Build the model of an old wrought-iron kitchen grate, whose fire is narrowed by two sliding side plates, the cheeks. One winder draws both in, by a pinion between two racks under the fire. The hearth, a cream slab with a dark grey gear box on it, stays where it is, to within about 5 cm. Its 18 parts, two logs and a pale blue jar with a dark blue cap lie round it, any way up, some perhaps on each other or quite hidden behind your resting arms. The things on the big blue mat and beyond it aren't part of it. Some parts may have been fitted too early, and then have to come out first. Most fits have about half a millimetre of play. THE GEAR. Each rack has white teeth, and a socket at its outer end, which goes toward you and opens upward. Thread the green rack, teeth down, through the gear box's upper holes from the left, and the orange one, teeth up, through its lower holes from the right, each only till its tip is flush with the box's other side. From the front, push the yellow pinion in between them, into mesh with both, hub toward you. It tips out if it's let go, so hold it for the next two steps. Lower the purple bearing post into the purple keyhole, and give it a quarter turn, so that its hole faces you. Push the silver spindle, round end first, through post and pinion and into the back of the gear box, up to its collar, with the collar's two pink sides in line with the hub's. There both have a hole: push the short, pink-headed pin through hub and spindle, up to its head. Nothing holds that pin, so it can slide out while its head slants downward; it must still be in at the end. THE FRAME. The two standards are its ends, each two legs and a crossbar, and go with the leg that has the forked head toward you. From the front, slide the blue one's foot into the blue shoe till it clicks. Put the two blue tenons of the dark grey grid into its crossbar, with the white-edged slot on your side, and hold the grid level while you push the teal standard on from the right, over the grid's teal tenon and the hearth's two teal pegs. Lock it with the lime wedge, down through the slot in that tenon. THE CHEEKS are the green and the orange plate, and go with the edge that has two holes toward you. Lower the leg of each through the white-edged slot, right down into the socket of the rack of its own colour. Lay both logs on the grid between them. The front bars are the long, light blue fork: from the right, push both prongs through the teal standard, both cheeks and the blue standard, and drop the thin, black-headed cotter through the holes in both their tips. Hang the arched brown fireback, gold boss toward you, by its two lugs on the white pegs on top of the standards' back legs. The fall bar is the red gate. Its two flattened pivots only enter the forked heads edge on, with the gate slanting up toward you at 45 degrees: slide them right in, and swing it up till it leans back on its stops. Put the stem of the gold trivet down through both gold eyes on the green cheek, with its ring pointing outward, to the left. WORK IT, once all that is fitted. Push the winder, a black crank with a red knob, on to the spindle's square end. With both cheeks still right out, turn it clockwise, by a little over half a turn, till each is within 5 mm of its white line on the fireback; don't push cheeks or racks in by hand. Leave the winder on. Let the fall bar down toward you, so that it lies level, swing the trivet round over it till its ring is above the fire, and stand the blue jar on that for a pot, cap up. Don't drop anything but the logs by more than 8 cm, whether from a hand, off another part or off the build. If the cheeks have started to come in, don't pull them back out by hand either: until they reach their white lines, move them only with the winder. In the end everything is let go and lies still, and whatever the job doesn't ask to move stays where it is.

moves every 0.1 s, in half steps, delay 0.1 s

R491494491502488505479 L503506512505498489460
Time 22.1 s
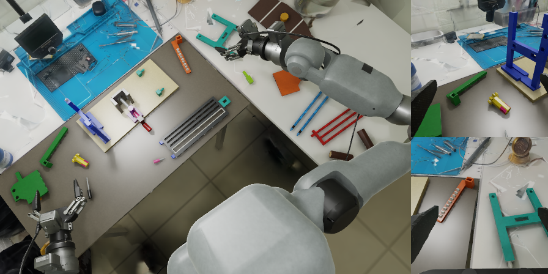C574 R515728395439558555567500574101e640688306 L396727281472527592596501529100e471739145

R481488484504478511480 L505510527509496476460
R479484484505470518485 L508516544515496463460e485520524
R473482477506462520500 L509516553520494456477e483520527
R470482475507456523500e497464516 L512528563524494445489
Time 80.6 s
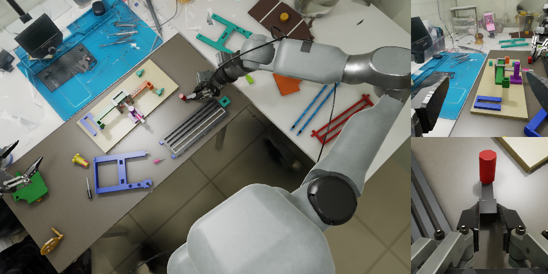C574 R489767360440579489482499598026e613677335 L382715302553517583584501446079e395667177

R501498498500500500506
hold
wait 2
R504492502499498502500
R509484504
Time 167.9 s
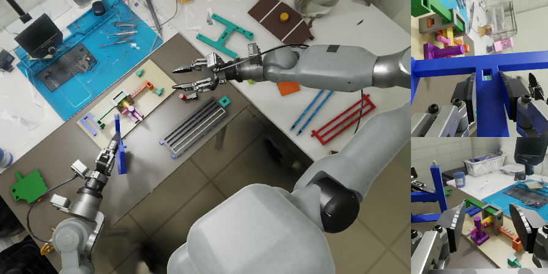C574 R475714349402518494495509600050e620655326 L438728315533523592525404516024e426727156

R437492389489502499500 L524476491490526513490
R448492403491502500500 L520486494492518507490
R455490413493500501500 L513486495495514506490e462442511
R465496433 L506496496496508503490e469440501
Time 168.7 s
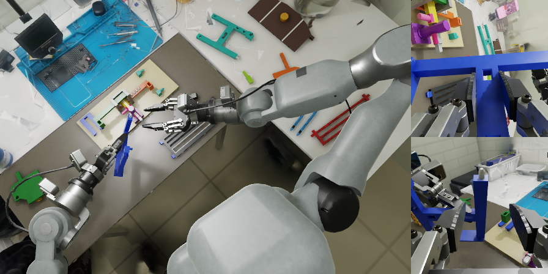C574 R457712321402517497500517599050e606650334 L444723313548533581535408517024e409706159

R497498492
hold
hold
hold
hold
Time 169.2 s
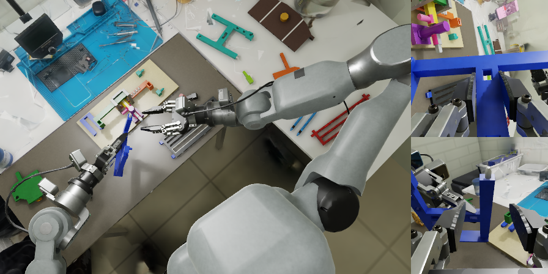C574 R456711319402517496499517599050e606651335 L444723313548533581536408517024e408704159

hold
hold
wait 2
R482502500498502499492
R464506501499504497492
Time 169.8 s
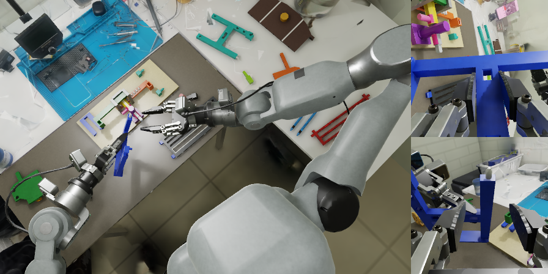C574 R456711319402517497500518598049e604651336 L444723313548533581536408517024e408703159

R459508498501500498494
R460508501
R467508504e469516519
R472506503e480522515
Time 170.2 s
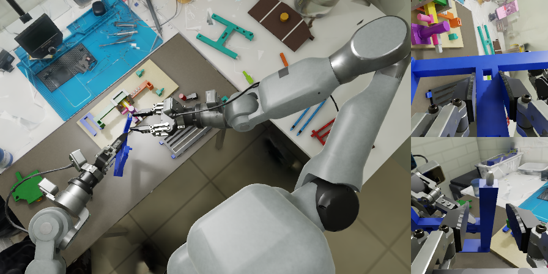C574 R448713319402518497500518598042e595650340 L444723313548533581536408517024e408703159

R479504501
R485502500
R493502501
R496500503
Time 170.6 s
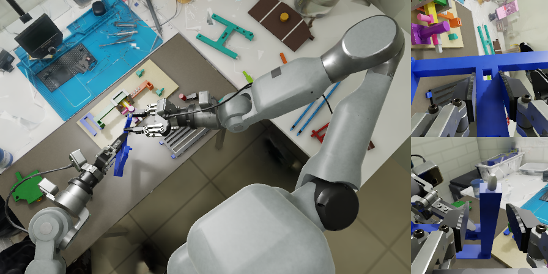C574 R445713319402518497500518598042e592652342 L444723313548533581536408517024e408703159

R498500504
hold
hold
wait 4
R500500500500500500460
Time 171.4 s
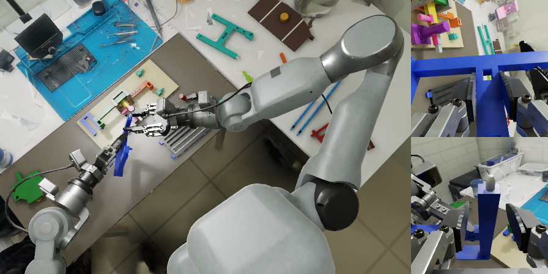C574 R444713319402518497500518598042e592652342 L444723313548533581536408517024e408703159

R500500500500500500460
R500500500500500500471
R500500500500500500484
R500500500500500500483
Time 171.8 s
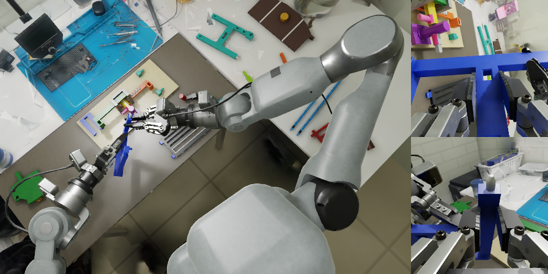C574 R444713319402518497500518598018e592652342 L444723313548533581536408517024e408703159

R500500500500500500483
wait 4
L500500500500500500516
L500500500500500500516
L500500500502500501514
hold
hold
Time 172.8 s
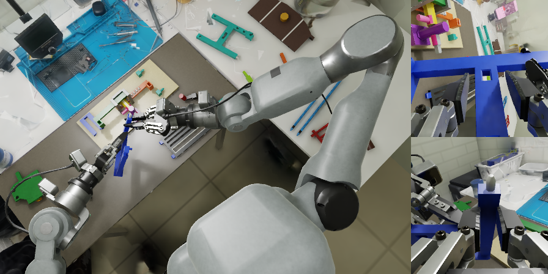C574 R444713319402518497500518598018e592652342 L444723313548533582536408516038e408703159

hold
hold
L492494485
L485488471
L490494480
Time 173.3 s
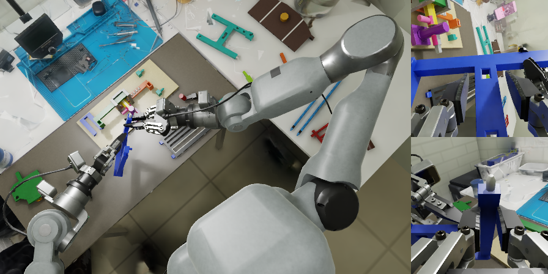C574 R444713319402518497500518598018e592652342 L443722311548532582535408516039e407699157

L492498483e487406490
L492494479e496422485
L491500476
L498500486
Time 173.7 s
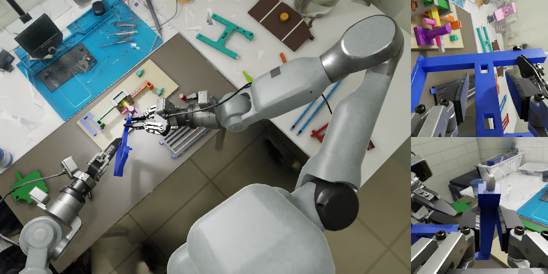C574 R444713319402518497500518598018e592652342 L440721307547533582536408516039e407686154

L495492491
L497496488e512510488
L494494489e512506488
L497496488
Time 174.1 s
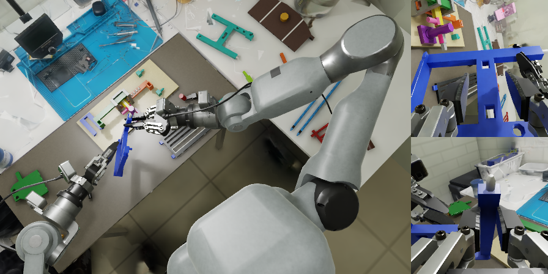C574 R444713319402518497500518598018e592652342 L439720305547533582536408516039e410691151

L495496487
L496494489
L500496496e503490495
Le499484497
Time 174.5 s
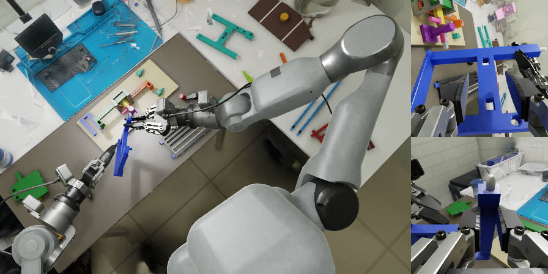C574 R444713319402518497500518598018e592652342 L438719303547533582536408516039e412693149

L504502497
hold
hold
hold
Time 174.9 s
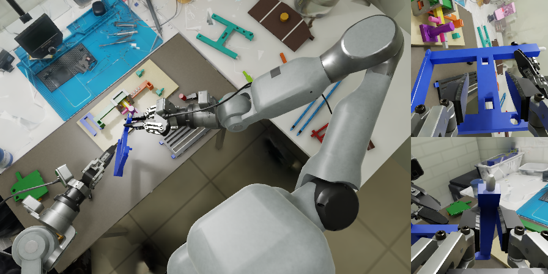C574 R444713319402518497500518598018e592652342 L438719303547533582536408516039e412692149

hold
R494506504503488499490 L482498500508504511540
R488512507507474499490 L463496503515508520540
R480520524511462496490 L434498505524508529529
